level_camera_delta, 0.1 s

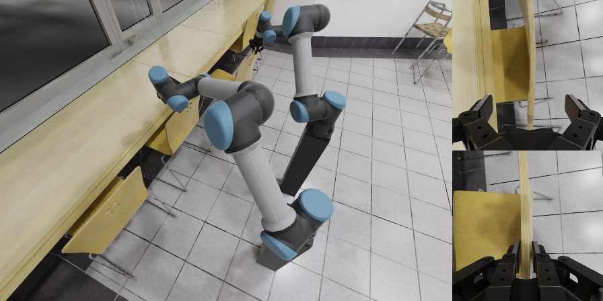R 224 797 1566, -11 95 28, 86 23 -46, 15. L -286 736 852, -4 92 38, 85 23 -47, 85. Camera 887, 0 80 60, 100 0 0

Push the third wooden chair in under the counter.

R484501510500499500501 L500500500500500500499
